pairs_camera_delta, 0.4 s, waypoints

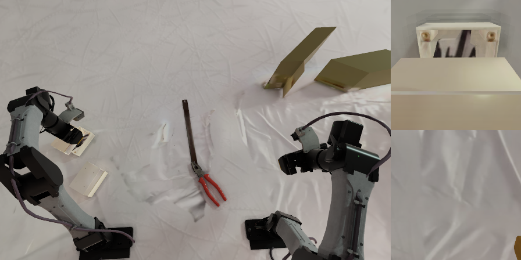R 338 92 704, -10 9 99, 95 -28 12, 93. L -508 21 865, 0 40 92, 89 42 -18, 67. Camera 886, 0 -39 -92

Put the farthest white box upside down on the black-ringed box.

R: rotation rx=-0.1 ry=+0.0 rz=+0.0 grip=+1 | L: position x=+5 y=+5 z=+15 rotation rx=-0.3 ry=+0.5 rz=-0.2 grip=-21
